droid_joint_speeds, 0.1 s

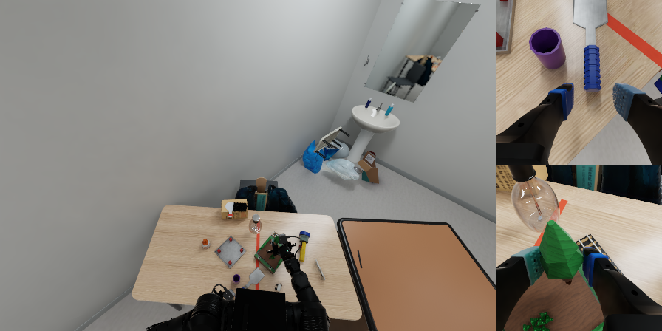R joints 14 22 -25 79 25 1 -7, 387 -119 123, 81 28 -52, 30 -95 -3, 37. L joints 27 -55 46 100 -21 12 -12, 116 104 58, 52 -51 -69, -71 -70 -2, 41. Camera -75 47 1195, 70 1 -72, 4 -100 2

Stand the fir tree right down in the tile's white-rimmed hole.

[0.11, -0.17, -0.09, -0.39, -0.15, 0.01, 0.39, 1.00, 0.00, 0.00, 0.00, 0.00, 0.00, 0.00, 0.00, 0.56]
